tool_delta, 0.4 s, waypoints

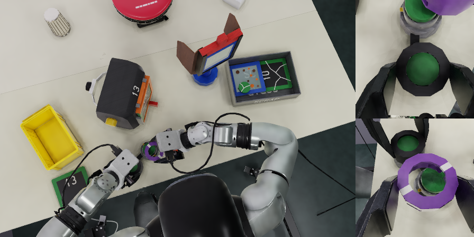R -65 889 119, -82 53 -22, -25 0 97, 54. L -135 917 78, 38 84 40, 72 0 -69, 54. Camera 955, 0 97 24, 100 0 0

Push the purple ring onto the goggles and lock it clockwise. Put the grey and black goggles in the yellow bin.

R506512509500501500459 L500500500500500500459
